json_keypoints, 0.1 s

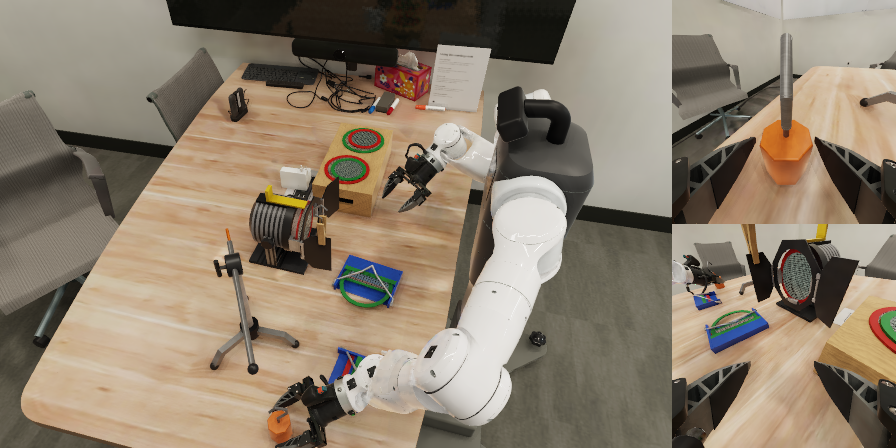R 283 -217 99, 54 62 -57, 73 -68 -6, 82. L 402 483 34, 79 44 -42, 48 -88 -2, 74. Camera 182 810 1042, 19 -67 -71, -96 -27 0
{"right": {"points": [218.6, -291.5, 167.1, 245.8, -181.8, 102.0, 320.1, -251.7, 95.6]}, "left": {"points": [306.8, 430.8, 84.7, 424.6, 442.0, 33.4, 379.5, 524.9, 34.9]}}

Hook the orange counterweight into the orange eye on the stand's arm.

{"left": {"points": [309.3, 431.2, 84.0, 427.6, 441.5, 33.1, 382.2, 525.7, 34.6]}}
